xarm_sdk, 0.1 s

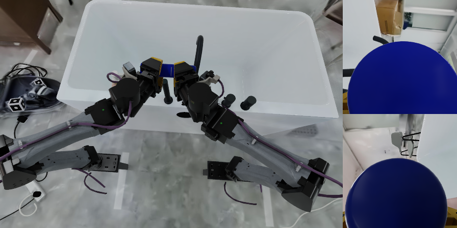R 296 -32 344, 90 42 -15, -16 -1 -99, 43. L 300 28 342, 90 -42 -13, 16 3 99, 55. Camera -33 -27 837, 33 1 -94, 7 -100 1
right.set_servo_cartesian([296.5, -32.4, 343.9, -98.9, 3.1, -65.6])
right.set_gripper_position(388)
left.set_servo_cartesian([300.4, 28.0, 341.7, 97.7, 5.5, 65.4])
left.set_gripper_position(504)

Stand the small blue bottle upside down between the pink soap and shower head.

right.set_servo_cartesian([296.2, -32.0, 344.3, -98.8, 3.0, -65.3])
right.set_gripper_position(290)
left.set_servo_cartesian([300.7, 26.7, 343.5, 97.5, 4.9, 64.8])
left.set_gripper_position(368)
